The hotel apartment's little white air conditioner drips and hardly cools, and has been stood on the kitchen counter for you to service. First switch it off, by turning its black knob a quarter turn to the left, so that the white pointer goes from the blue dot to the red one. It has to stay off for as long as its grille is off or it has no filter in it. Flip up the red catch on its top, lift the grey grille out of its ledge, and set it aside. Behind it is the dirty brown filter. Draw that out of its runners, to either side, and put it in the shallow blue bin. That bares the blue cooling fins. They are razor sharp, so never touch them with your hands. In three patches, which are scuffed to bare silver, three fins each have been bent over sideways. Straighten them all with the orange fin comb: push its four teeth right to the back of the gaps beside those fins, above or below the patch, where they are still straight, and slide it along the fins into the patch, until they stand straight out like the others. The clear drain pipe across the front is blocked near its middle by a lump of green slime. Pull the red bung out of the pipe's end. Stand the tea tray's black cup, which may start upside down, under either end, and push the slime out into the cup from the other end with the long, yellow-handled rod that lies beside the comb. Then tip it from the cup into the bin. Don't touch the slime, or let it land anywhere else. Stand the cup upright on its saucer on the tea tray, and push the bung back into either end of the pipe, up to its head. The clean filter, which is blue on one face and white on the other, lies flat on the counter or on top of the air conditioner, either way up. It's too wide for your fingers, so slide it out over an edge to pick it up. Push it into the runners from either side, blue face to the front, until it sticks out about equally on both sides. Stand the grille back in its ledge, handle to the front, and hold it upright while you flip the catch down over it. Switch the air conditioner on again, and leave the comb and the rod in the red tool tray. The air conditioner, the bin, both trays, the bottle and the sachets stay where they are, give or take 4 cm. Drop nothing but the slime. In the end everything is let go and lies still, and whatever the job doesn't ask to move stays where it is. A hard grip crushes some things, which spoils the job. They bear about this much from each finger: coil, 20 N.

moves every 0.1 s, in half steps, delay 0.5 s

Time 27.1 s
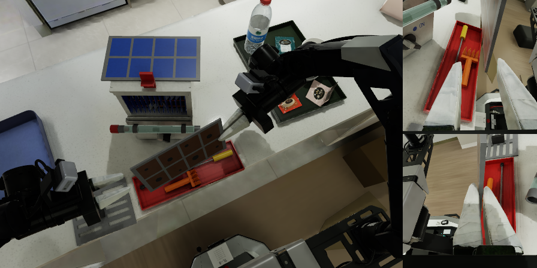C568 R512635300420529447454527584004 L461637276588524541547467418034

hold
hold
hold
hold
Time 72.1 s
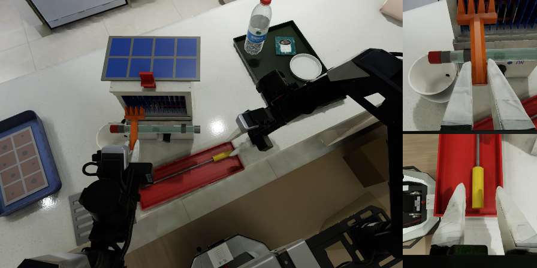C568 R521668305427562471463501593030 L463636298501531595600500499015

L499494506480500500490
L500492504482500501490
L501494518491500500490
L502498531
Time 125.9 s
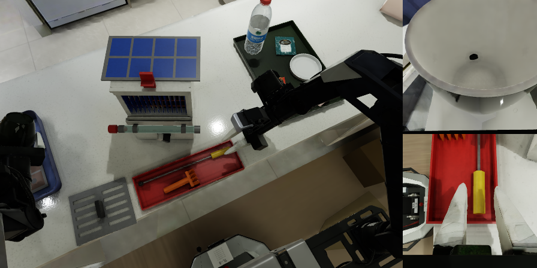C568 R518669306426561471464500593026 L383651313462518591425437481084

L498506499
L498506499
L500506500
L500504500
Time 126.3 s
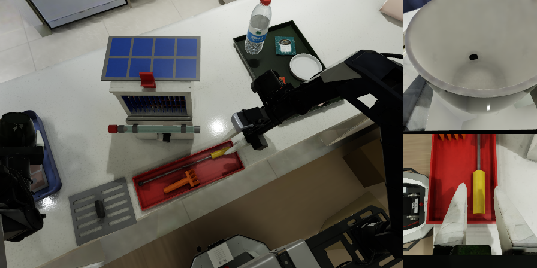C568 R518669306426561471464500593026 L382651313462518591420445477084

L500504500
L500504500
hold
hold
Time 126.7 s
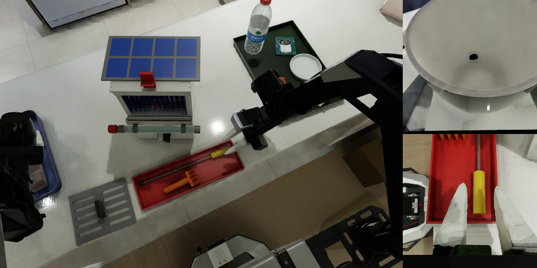C568 R518669306426561471464500593026 L382651313462518591420445477084

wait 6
R506474501498504504540 L500500500482508542490
R512448503495508507540 L500500500464516587490
R518426504493510510540 L500500500463516589490
R521422502495508511540 L502498501469512576490
R520430500494508508528 L502498501473512567490
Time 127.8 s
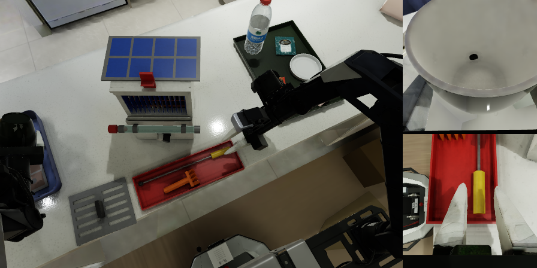C568 R518669306426561471464500593026 L382652313462518591419445478084

R520430498494508508513 L500498500473512567490
R519428495495508511500 L500498500472512569490
R521426496495508511500 L502498501473512567490
R519426495497508512500 L502498501470512568490
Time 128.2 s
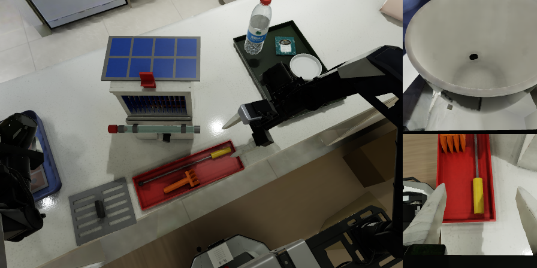C568 R520660307422557473468501595079 L382652313462518591458409501084

R519424497497508512500 L503498499470512570490
R517430496498506510500 L503498499472512564490
R516434498498506510500 L502498501467514580490
R516434498500506511500 L502498501460516596490
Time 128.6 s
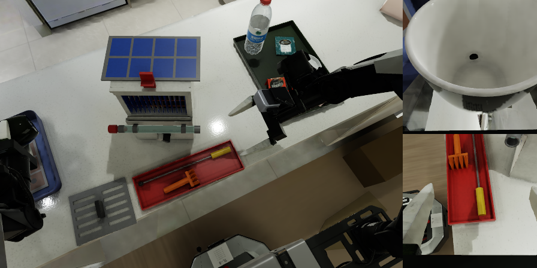C568 R523646307417550475473503596099 L381652312462518591507403522084

R511456500501504507500 L531496509474518560490
R504482502 L562496518487522520490
L562494518493518506490
L565476506493518506490
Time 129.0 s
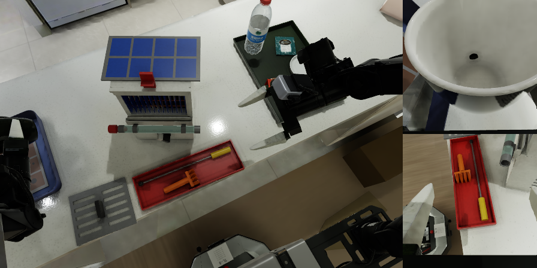C568 R527632306412543478478504597099 L381652312461518590556427539084

L570466495491522511490
L574464491491524511490
L574464484491522511490
L578470477491524511490
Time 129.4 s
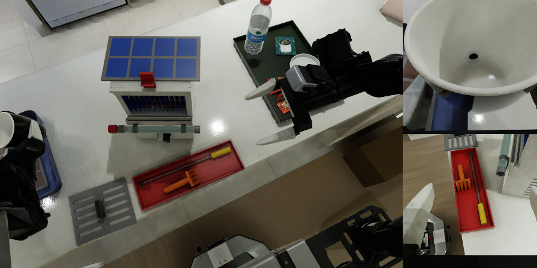C568 R528625306410539480480502598099 L387653314467521592582458539084

L578470471491524511490
L549476478494514508490
L548478475494514508490
L558478467493520510490
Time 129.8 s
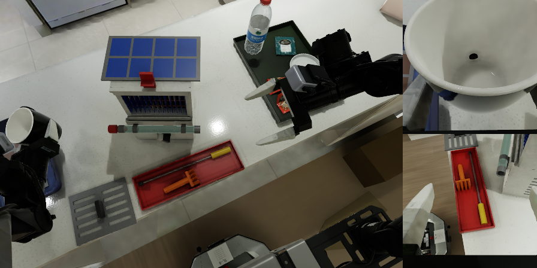C568 R528625306410539480480503598099 L399650314478526594589465530084

L570474459493524512490
L551476472496516509490
L550478471496516509490
L560482463494520513490
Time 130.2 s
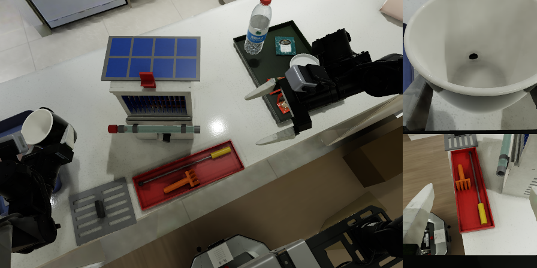C568 R528625306410540480480503598099 L411647309488531594594472521084

L571480457494524513490
L552482470499516508490
L551484472499516508490
L562488468497520512490
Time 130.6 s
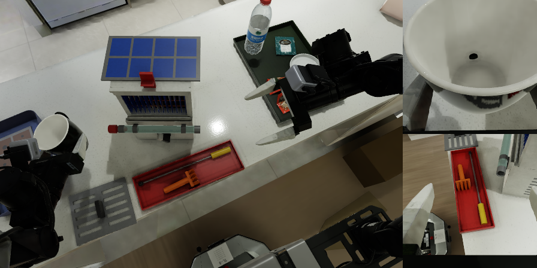C568 R528625306410540480480503598099 L421644304498535594597479510084

L577484464497524512490
L557484475501518507490
L555488478500518504490
L566492479499520506490
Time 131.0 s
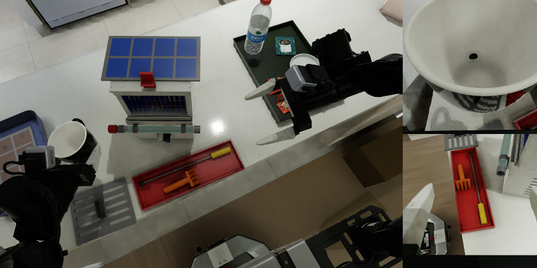C568 R528625306410540480480503598099 L431642298506538592599486499084

L578490475499522506490
L563490481500518504490
L559492484500514500490
L568492484500516500490
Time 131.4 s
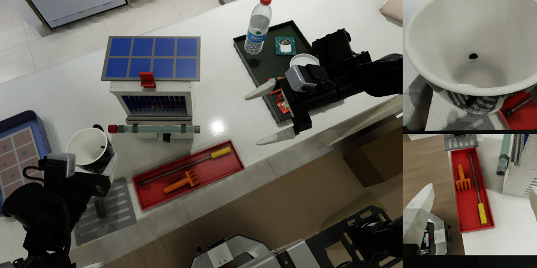C568 R528625306410540480480503598099 L442641293516540590599492486084

L579492484500518500490
L560492487501514498490
L558494488499514497490
L568494488499516497490
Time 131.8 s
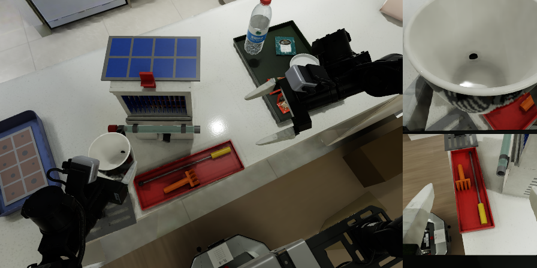C568 R528625306410540480480503598099 L454640290525542587597494475084

L577492488498516495490
L563490490500514496490
L560492493501514498490
L568492495499514497490
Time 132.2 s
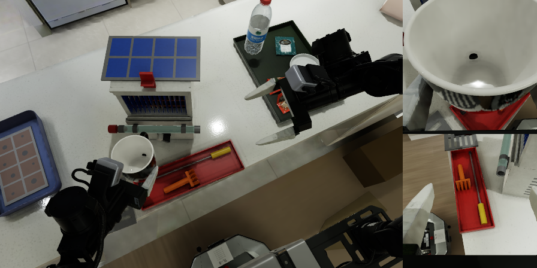C568 R528625306410540480480503598099 L467640288534542584594493465084

L579494495500516496490
L562498492500516496490
L559504500499514497490
L569506506496516498490
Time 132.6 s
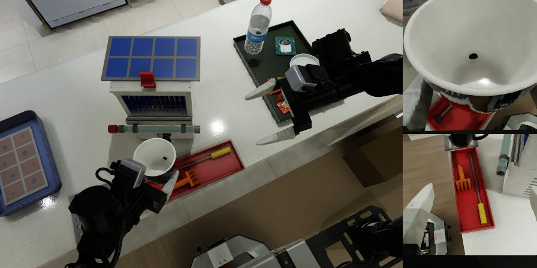C568 R528625306410540480480503598099 L479640286543543580590490457084

L578504510496520498490
L564502504499518497490
L548504525502516501490
L545508546505518504490
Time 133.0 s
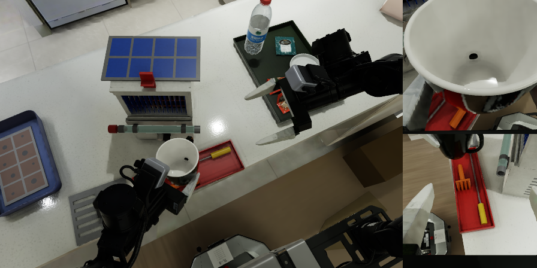C568 R528625306410540480480503598099 L491639285551542576585488449084

L549508558507520505490
L533508539503514503490
L522506536507514505490
L516502539509516508490
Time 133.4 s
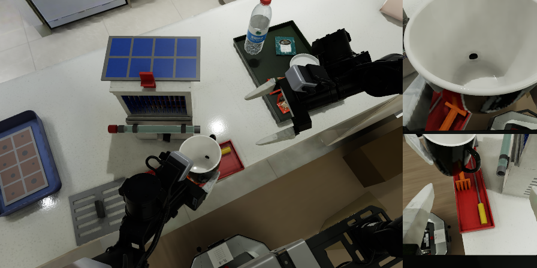C568 R528625306410540480480503598099 L503639287559542569579487441084

L510504542508516508490
L506504535505512504490
L503504528503508503490
L510500511503508503490
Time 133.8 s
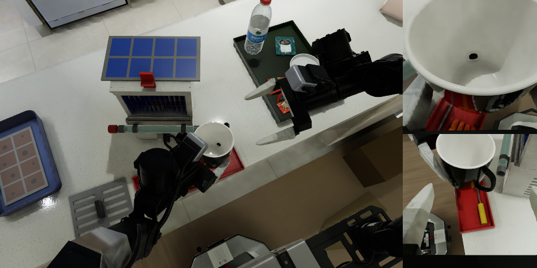C568 R528625306410540480480503598099 L509641296564542564573491432084

L517500496504510502490
L518498493504510502490
L518500493503510503490
L518498493501510503490
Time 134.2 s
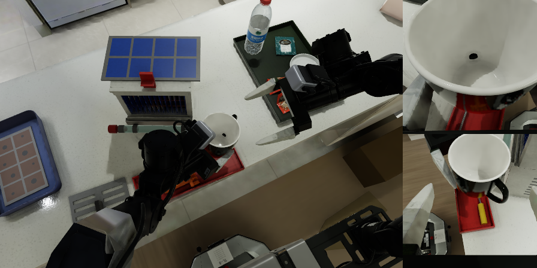C568 R528625306410540480480503598099 L512641303569541559566497425084

L521498492502510501490
L516500494502508501490
L509502495
L506502496
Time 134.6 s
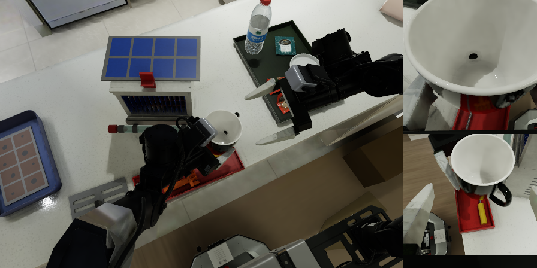C568 R528625306410540480480503598099 L513641304570541558563499423084

L506502496
L506500496
L503502497
hold
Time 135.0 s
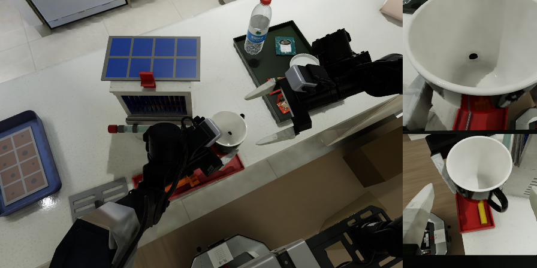C568 R528625306410540480480503598099 L515641303573541555560501420084

hold
hold
hold
R482512492
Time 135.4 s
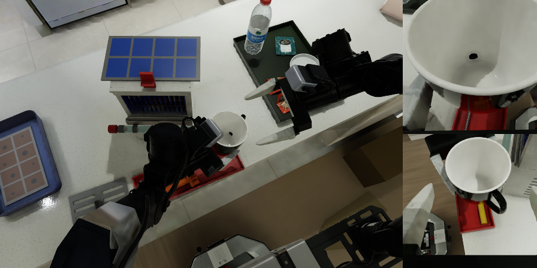C568 R528625306410540480480503598099 L516641303573542554559501420084

R463524486498498499500
R449534478
R444538478
R452530479
R460524482
R481514489500498500461
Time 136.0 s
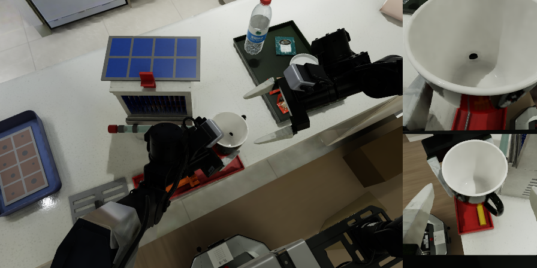C568 R526626306410539481481503598099 L516641303573542554559501419084

R493506495500498500461
R499502497500500500473
R501502498500500500473
R501502498501500498472
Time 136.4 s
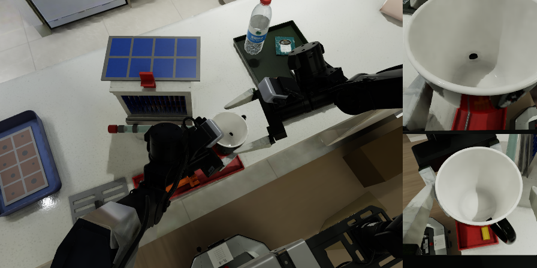C568 R516631303410539480480504598099 L516641303573542554559501419084

L500498500500500500516
L501498498500500500516
L500498500500500500514
R498492499 L500508496
R497488501 L499508497
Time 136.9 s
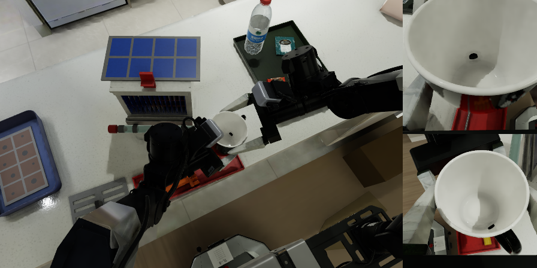C568 R515632302410539479479504598089 L516641303573542554559501419084

R497490501 L499506497
R497492501 L499506497
R497494501 L477494483
R499496502 L455482469
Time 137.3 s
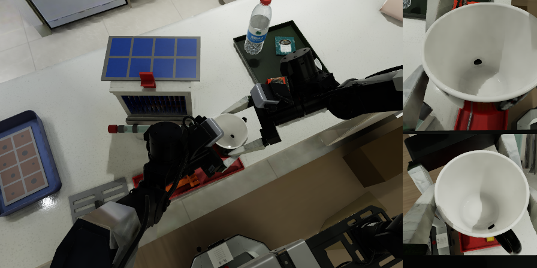C568 R515635302411542479480507598089 L516640303574540554559502419098

L441470461500498500500
L432466461
L457480473
R511504524500508500490 L451492492496502500500
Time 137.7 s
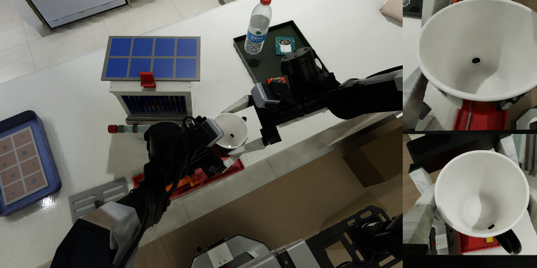C568 R515634302411541479480506598089 L516640302574541554558501419098

R520506550500514500490 L437500505493506501500
R520506554501516498490 L433498514
R527512558497518497490 L434498526498500499460
R537516560497520497490 L434506526496504498460
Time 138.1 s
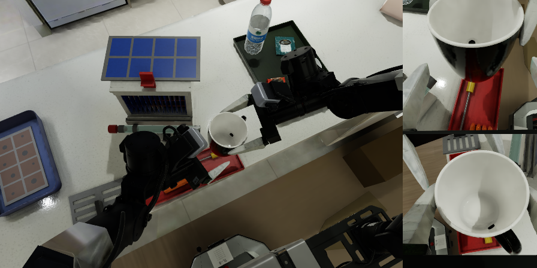C568 R515633302411540479479505598089 L507635296574541554559501419098

R546522566495522496490 L429514532493506497460
R532518547497516497490 L445522526492500499460
R533516545497514497490 L446522524495500498460
R541516551497516497490 L440518522498504495461
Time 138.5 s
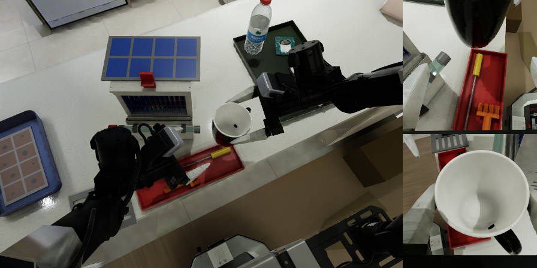C568 R518633310410541486487504599089 L496635296575543550556499417092

R552520562495522496490 L430520526496504494477
R539518545495516496490 L442522523495500496494
R536516542497514497490 L444518519498500495500
R543518551497518497490 L436514518502502495500
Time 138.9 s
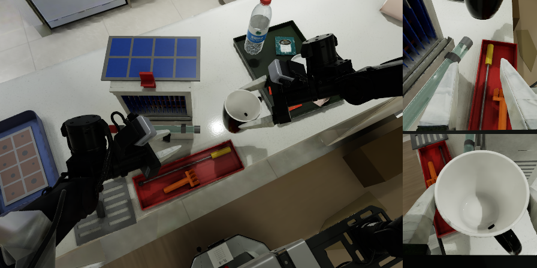C568 R525636319409542496498506600089 L486635300577543547553496415032

R552520560498522495490 L426518520501502494500
R539518545497516497490 L441518516
R538514543499514497490 L444516513501498494500
R544516550499518497490 L436510511505500493500
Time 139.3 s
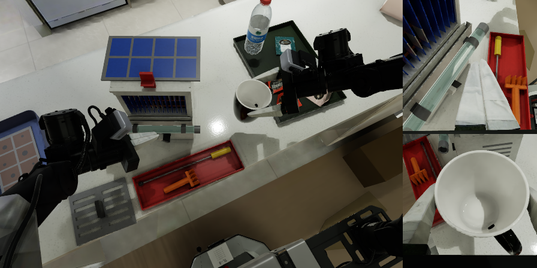C568 R532638329410544505509508599089 L475637303580540544550494414000

R553518558497522497490 L425514513503498493500
R540516544499516497490 L439516510501496494500
R540514544499514497490 L441520509502496496500
R546514549499516497490 L436520507504496495500
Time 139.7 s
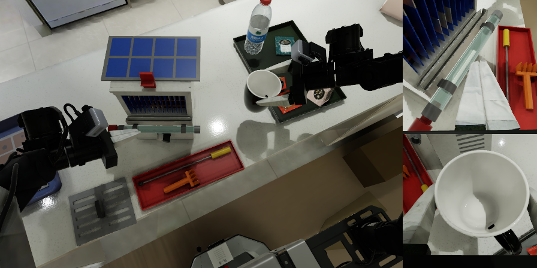C568 R540641338412546514520508598089 L464638306582536544549494413000

R558516558500520496490 L427524507502494495500
R544514543499516497490 L440524507500494496500
R541512540499514497490 L445532506501494498500
R547512547502516496490 L443540506504494500500
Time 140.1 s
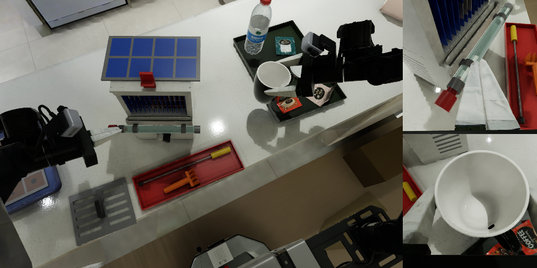C568 R548643346415547523530508595089 L453638307584531545549496413000

R558514556502520496490 L437550505503494499500
R545512542501516498490 L452542501
R543512541501514498490 L478532506
R549512548503516497490 L506522511
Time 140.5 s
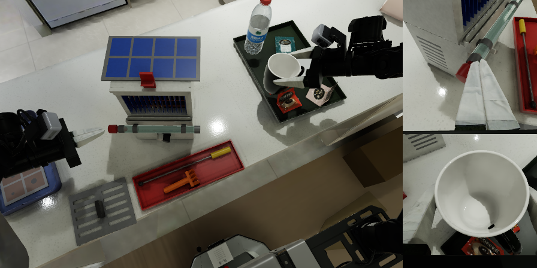C568 R557645355418548532540507591089 L442640308583528548551498414000

R558512558504520495490 L520522515500500500500
R546510544503516497490 L518520508
R544508539503514499490 L515508506
R549510539503514499490 L512502507
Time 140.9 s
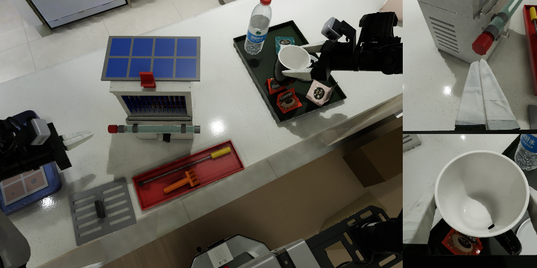C568 R565646363423549540549506587089 L433646309582527551553500415000

R549512539503514497490 L513502506
R548510536502514496490 L514502504
R529506524501508498490 L507502503
R523504517501508498490 L504500502
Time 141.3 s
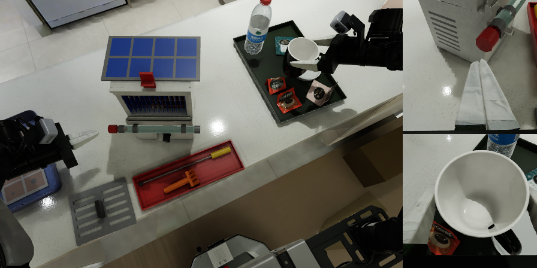C568 R574648372428550549558503582089 L435650311582527551553499415000

R525506513501508498490
R525506513501506498490
R523508512500506500490
R519506511
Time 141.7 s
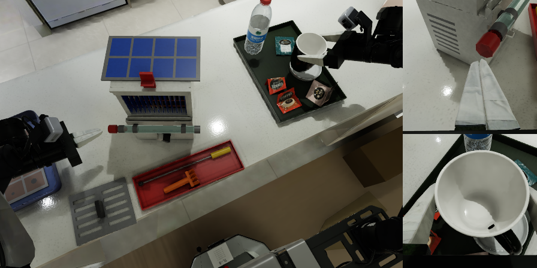C568 R581649378433550555564501577089 L437651312582527551553499415000

R518506508500506500490
R520504509501506498490
R518504508
R513506506
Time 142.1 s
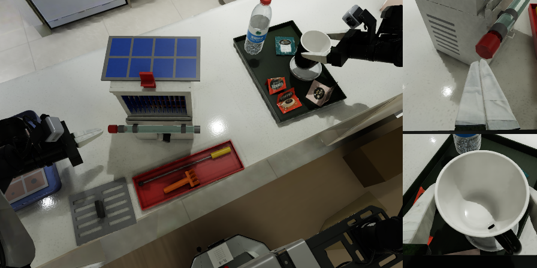C568 R585650380435550557566500575089 L438651312582527551553500415000

R507506503
R505504502
R504504502
R504504502
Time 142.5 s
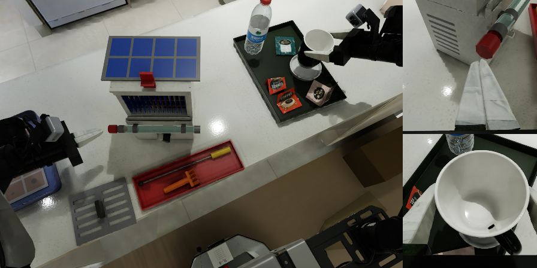C568 R588650381436549559568500573089 L438651312582527551553500415000

R504504502
R504502502
hold
hold
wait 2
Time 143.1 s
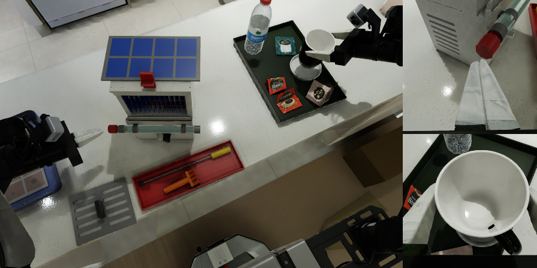C568 R589650382437550559569500573089 L438651312581527551553500415000

R499506502 L505498504
R501512503 L508496508501500503500
R500514500 L508494508
R501514498 L511496505
R501516498 L513500501
R499514497 L512500498
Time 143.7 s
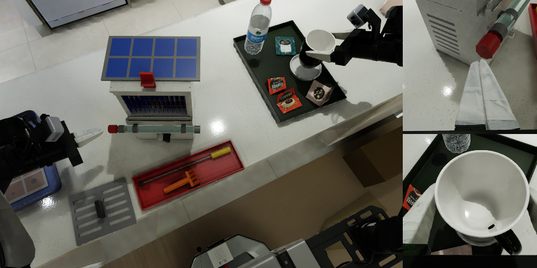C568 R589651382437550560569500573089 L438651312581527551554499416000

R500518496 L512500498
R499516497 L512500498
R499516497 L512500498
R500516496 L513500499
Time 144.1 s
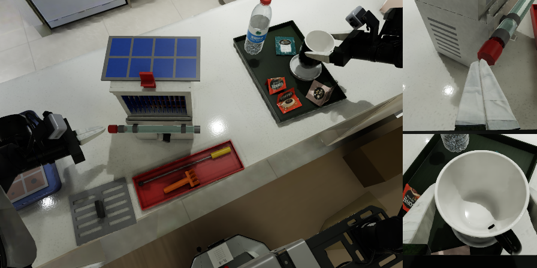C568 R589652383437550560569499573089 L439650314581528552554500416000

R500518496 L518500499
R500516496 L518502499
R499516497 L519500497
R499516497 L522502499
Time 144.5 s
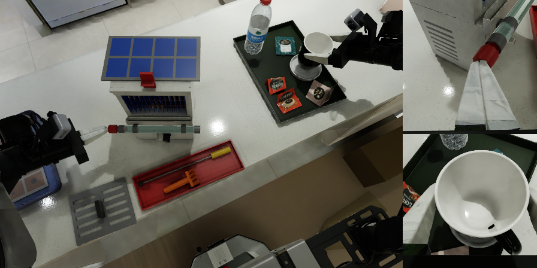C568 R589655383437550560569499572089 L441650314581528552554501416000

R499516497 L525502498
R500512496 L529500498
R500506496 L534500497497506497500
R499502497 L538502499497506497500
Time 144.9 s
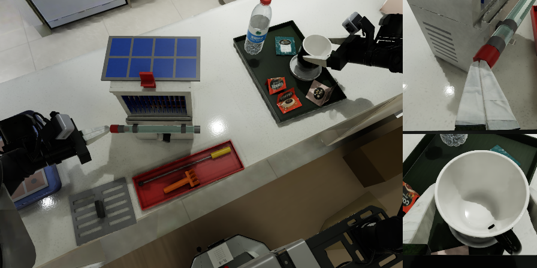C568 R589657383437550560569499572089 L442650314580528553555501416000

L543502497499506497500
R500500500 L500500500500500500500
L500500500500500500500
L504502500
